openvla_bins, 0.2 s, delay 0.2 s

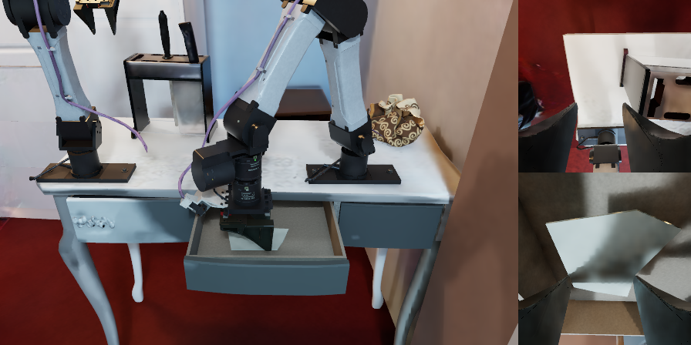R 10 128 828, -1 87 50, -2 -50 87, 69. L -400 -373 1036, 3 51 86, 100 3 -5, 50. Camera 489, 0 -86 -51

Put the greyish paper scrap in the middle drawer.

128 130 129 128 128 127 170 128 128 128 128 128 128 148
